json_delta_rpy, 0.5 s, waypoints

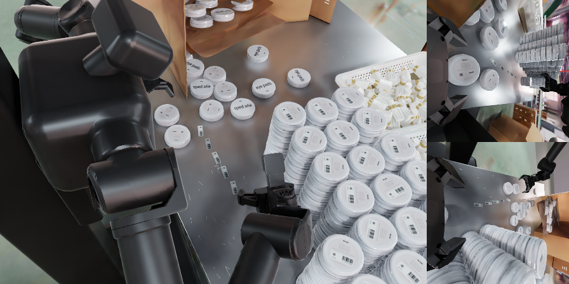R 315 -143 152, 11 71 -70, 99 -15 0, 107. L 165 336 47, 35 -74 -57, -90 -43 0, 106. Camera 16 -551 1016, 22 56 -80, 93 -35 1

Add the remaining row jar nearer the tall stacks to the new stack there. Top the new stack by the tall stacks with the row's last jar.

{"right": {"position": {"x": -43.8, "y": 166.4, "z": -100.0}, "rotation": {"roll": 6.7, "pitch": 4.8, "yaw": 1.9}}, "left": {"position": {"x": 0.4, "y": -1.0, "z": -0.2}, "rotation": {"roll": 0.0, "pitch": 0.1, "yaw": 0.1}}}
